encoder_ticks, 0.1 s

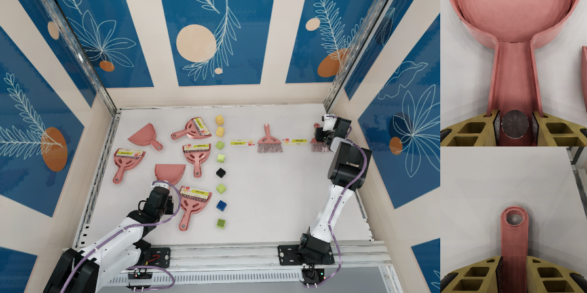R joints -23 131 87 4 -18 -14, 558 -493 20, 77 -1 -63, -1 -100 0, 17. L joints -27 54 12 -11 -16 -18, 225 244 17, 64 -1 -76, -4 -100 -2, 23. Camera -140 6 974, 55 0 -84, -2 -100 -1
1783,3541,3034,2090,1848,1888,17,1745,2662,2185,1925,1863,1845,23

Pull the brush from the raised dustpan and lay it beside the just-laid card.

1783,3543,3034,2099,1845,1889,0,1745,2662,2185,1925,1863,1845,0
